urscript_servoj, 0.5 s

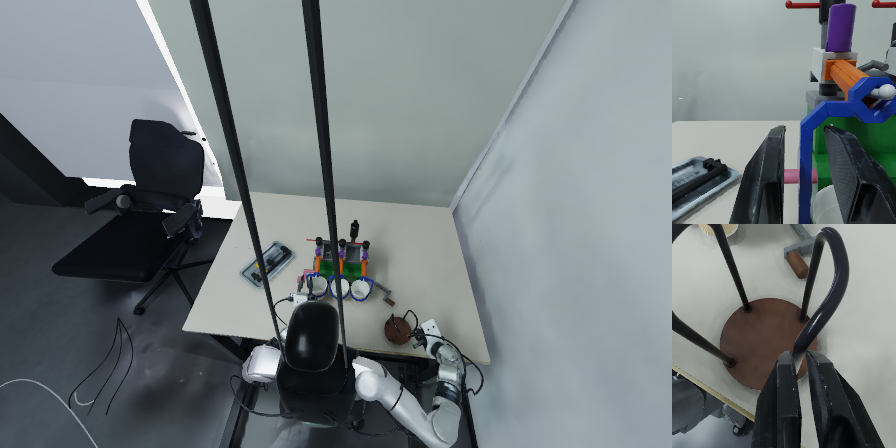R joints 49 -64 -43 -8 52 12 52, 174 -321 100, 66 39 -65, 50 -86 0, 6. L joints -12 26 -34 -14 -7 -12 42, 318 85 151, 96 -1 28, -1 -100 -1, 23. Camera -124 -46 1026, 63 4 -77, 9 -100 2
servoj([0.8470, -1.1163, -0.7464, -0.1390, 0.9006, 0.2024, 0.9079]) # right
rq_move(236) # right
servoj([-0.2115, 0.4452, -0.5983, -0.2517, -0.1276, -0.2102, 0.7353]) # left
rq_move(184) # left

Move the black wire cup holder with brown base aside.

servoj([0.6894, -1.1722, -0.7060, 0.2844, 0.9005, 0.1943, 1.0053]) # right
rq_move(255) # right
rq_move(179) # left
